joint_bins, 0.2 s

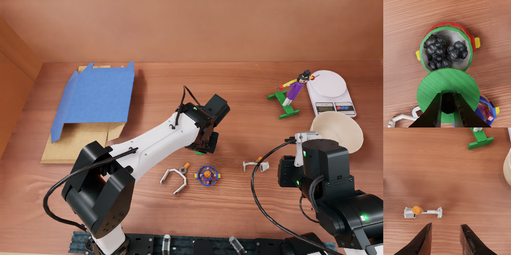R joints 15 46 45 -52 10 10, 226 -224 205, 63 -3 -78, -1 -100 3, 28. L joints -40 110 82 -53 -4 -25, 308 12 93, 15 -4 -99, -25 -97 0, 12. Camera 49 6 752, 44 5 -90, 3 -100 -4

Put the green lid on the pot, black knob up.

128 128 128 128 128 128 75 131 134 135 127 129 131 0
